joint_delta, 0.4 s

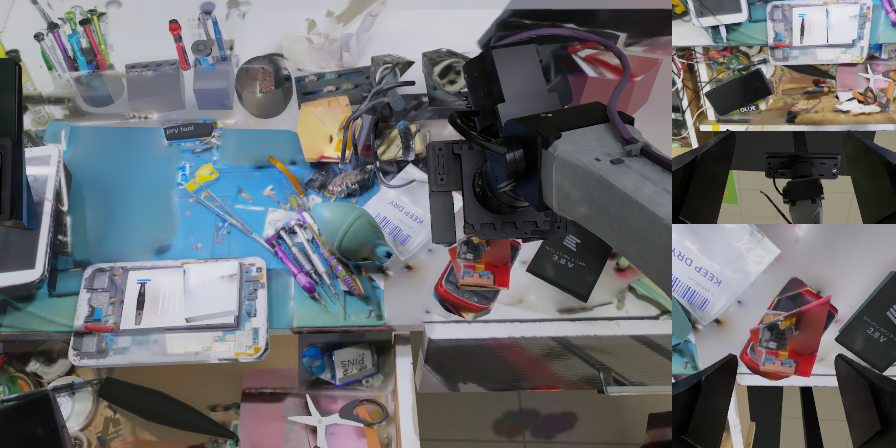R joints 14 105 74 -34 5 10, 396 -142 82, 45 2 -89, 4 -100 0, 80. L joints 11 85 110 -88 4 9, 268 273 323, 47 1 -88, 0 -100 -1, 87. Camera -5 -1 721, 54 3 -84, 0 -100 -3

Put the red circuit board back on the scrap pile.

R499517471544502499501
